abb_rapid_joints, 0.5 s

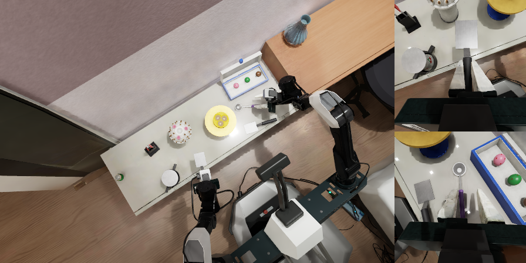R joints -1 103 -59 -25 37 -40, 459 -238 61, 49 60 -62, 78 -63 1, 40. L joints -37 74 -34 -23 20 6, 332 180 145, 60 -25 -76, -40 -92 -1, 16. Camera 350 197 1418, 12 -8 -99, -59 -81 0
T_ROB_R: MoveAbsJ [-0.7,102.5,-58.7,-24.8,37.0,-39.6], vmax, fine, tool0;
T_ROB_R: g_MoveTo 39.8;
T_ROB_L: MoveAbsJ [-37.4,74.3,-33.6,-22.7,20.4,6.5], vmax, fine, tool0;
T_ROB_L: g_MoveTo 15.9;

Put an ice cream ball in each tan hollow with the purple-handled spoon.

T_ROB_R: MoveAbsJ [-1.6,103.4,-60.0,-18.8,40.2,-46.0], vmax, fine, tool0;
T_ROB_R: g_MoveTo 40.9;
T_ROB_L: g_MoveTo 0.0;
